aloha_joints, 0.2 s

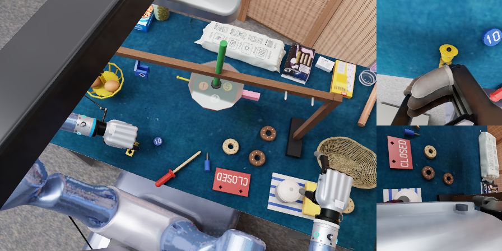R joints 0 -56 2 -106 -93 90 3, 305 -392 225, 40 50 -77, 88 2 47, 99, tips -22 47 137, -29 165 135, -29 83 76, -47 87 73, -63 88 64. L joints -45 -64 14 -98 127 54 16, 223 186 70, -19 5 -98, 12 -99 -8, 36, tips 32 81 134, 38 136 133, 36 85 76, 53 87 71, 70 91 66. Camera 21 -129 1083, 32 13 -94, 36 -93 0
[-0.778, -1.119, 0.245, -1.709, 2.214, 0.946, 0.275, 0.37, 0.032, 0.081, 0.134, 0.038, 0.136, 0.133, 0.036, 0.085, 0.076, 0.053, 0.087, 0.071, 0.070, 0.091, 0.066, -0.007, -0.970, 0.040, -1.842, -1.619, 1.565, 0.050, 1.00, -0.022, 0.047, 0.137, -0.029, 0.165, 0.135, -0.029, 0.083, 0.076, -0.047, 0.087, 0.073, -0.063, 0.088, 0.064]

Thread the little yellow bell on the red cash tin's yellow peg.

[-0.797, -1.150, 0.238, -1.700, 2.195, 0.913, 0.256, 0.45, 0.032, 0.081, 0.134, 0.038, 0.136, 0.133, 0.036, 0.085, 0.076, 0.053, 0.087, 0.071, 0.070, 0.091, 0.066, -0.007, -0.970, 0.040, -1.842, -1.619, 1.565, 0.050, 1.00, -0.022, 0.047, 0.137, -0.029, 0.165, 0.135, -0.029, 0.083, 0.076, -0.047, 0.087, 0.073, -0.063, 0.088, 0.064]
